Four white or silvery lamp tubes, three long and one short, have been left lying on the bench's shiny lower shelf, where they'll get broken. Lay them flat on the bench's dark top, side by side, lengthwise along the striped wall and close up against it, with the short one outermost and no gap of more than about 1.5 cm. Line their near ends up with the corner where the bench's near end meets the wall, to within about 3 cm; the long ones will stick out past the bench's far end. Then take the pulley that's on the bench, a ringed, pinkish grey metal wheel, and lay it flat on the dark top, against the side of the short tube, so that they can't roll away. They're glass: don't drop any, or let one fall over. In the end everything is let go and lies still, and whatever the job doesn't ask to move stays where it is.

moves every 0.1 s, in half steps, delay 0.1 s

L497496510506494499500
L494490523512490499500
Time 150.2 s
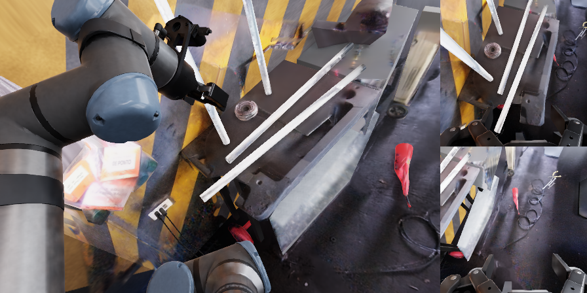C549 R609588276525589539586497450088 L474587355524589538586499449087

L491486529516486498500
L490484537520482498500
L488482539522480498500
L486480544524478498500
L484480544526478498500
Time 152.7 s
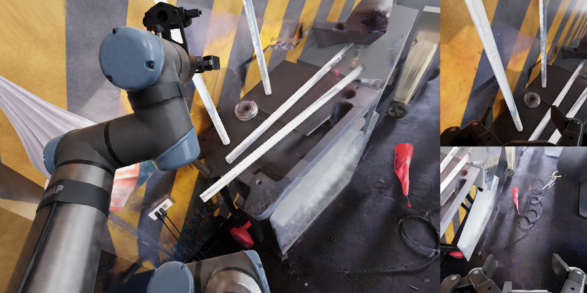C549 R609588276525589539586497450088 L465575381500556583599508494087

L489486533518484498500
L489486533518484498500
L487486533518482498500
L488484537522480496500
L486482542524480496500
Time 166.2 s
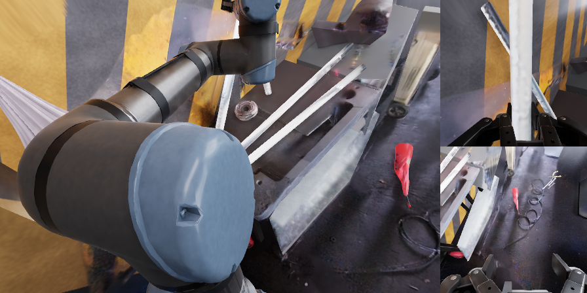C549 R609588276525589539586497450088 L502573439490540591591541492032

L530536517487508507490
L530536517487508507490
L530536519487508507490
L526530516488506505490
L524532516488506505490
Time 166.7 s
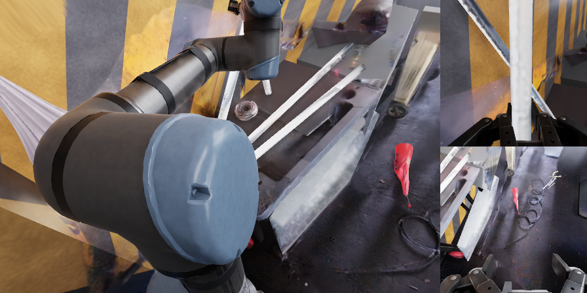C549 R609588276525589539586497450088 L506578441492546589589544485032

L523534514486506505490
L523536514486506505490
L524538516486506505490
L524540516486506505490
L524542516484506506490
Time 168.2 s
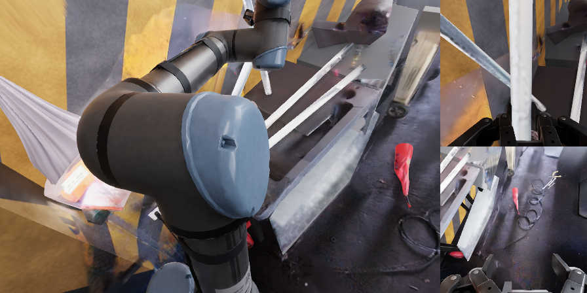C549 R609588276525589539586497450088 L516595448495563578583546468032

L517542510486504505490
L517544510486504505490
L515546509486504503490
L515548509486504503490
L515548509486504503490
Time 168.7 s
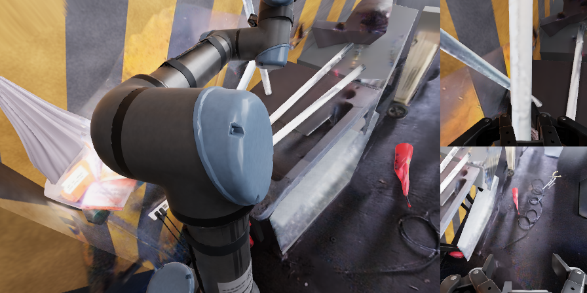C549 R609588276525589539586497450088 L518602449495568573581546463032

L515548509486506503490
L515548509486506505490
L513544509486504505490
L513544509486504505490
L511546507486504503490
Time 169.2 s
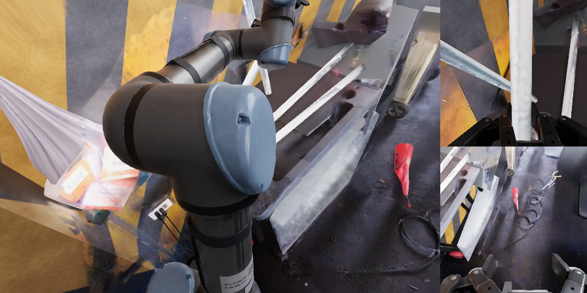C549 R609588276525589539586497450088 L520609451495573568579545458032

L511548507486504503490
L511550505486504503490
L511550507486504503490
L509550507486504503490
L509550507486504503490
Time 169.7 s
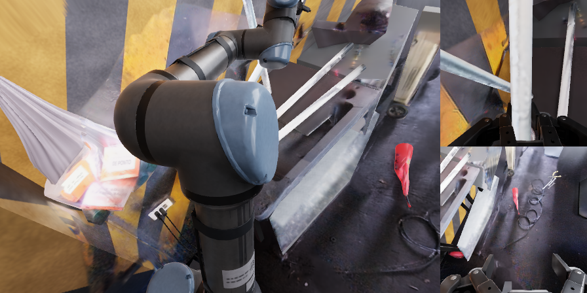C549 R609588276525589539586497450088 L522616452495578563577543453032

L509546505486504503490
L507546505486502503490
L506546503486502503490
L504548504486502503490
L504550504486502503490
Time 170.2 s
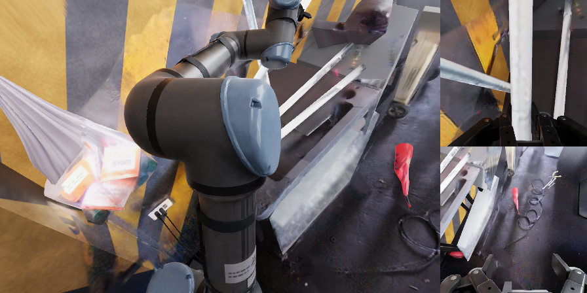C549 R609588276525589539586497450088 L523623452494582557575541449032

L504550504486504503490
L504550504486504503490
L504550504486504503490
L504546504488502503490
L502546504488502503490
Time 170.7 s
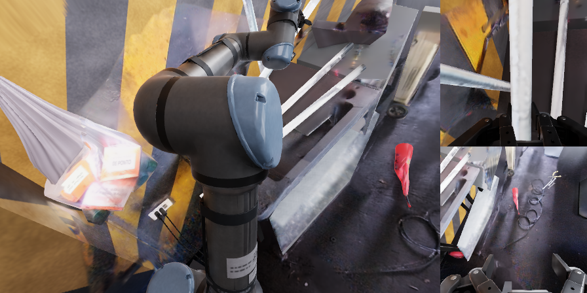C549 R609588276525589539586497450088 L524630453494585552574539445032

L502548502488502503490
L502550502486502503490
L502550502486502503490
L500550500486502503490
L500550500486502503490
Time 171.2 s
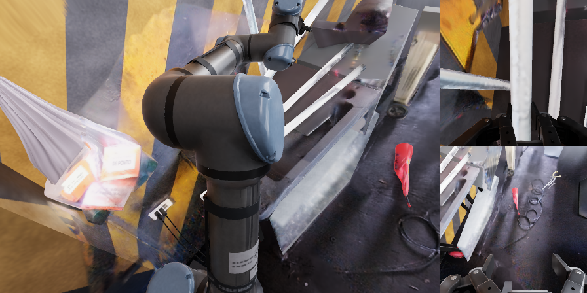C549 R609588276525589539586497450088 L525637453493588546572537441032

L500552500486502503490
L500548500488502503490
L500548500488502503490
L498548500488500503490
L498548500486500503490
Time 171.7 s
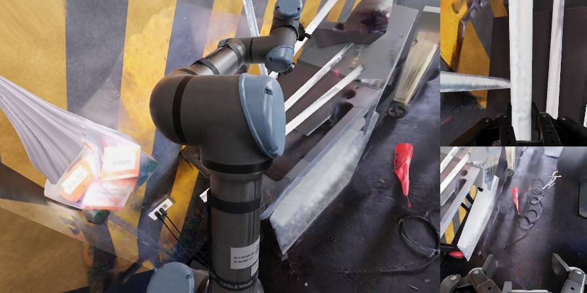C549 R609588276525589539586497450088 L525644453491591540571534438032

L498550498486500503490
L498550498486500503490
L498552498486502503490
L498552498486502503490
L498548498488502503490
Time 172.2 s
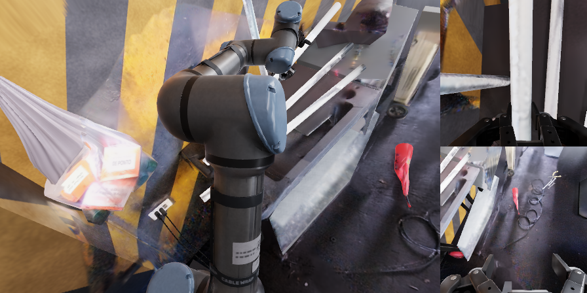C549 R609588276525589539586497450088 L525652453490594534570531436032

L496548496488502503490
L496546496488500501490
L496548496486500501490
L496546496488500501490
L496544496488500503490
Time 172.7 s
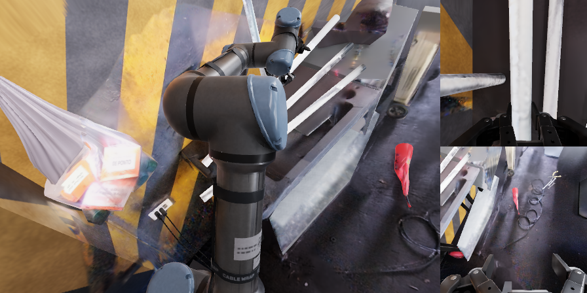C549 R609588276525589539586497450088 L524659452488595528569528433032

L496540496488500503490
L496538496490500503490
L496534496490500503490
L496532496492500501490
L496528496492500501490
